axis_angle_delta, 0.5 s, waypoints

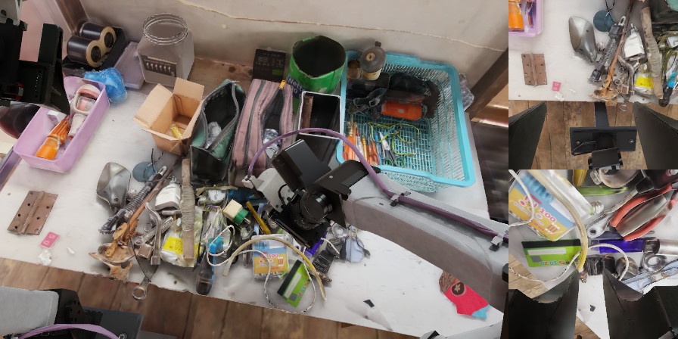R 220 -99 102, 11 17 -98, 87 -50 1, 23. L 280 340 369, 48 -2 -87, -1 -100 1, 87. Camera 5 7 726, 50 1 -87, 11 -99 5

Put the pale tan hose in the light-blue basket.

right position: -0.7 0.6 -7.7; rotation: -0.78 0.53 0.32 1.6; gripper: 2.3
left position: 0.0 0.0 0.0; rotation: 0.13 -0.84 -0.52 0.1
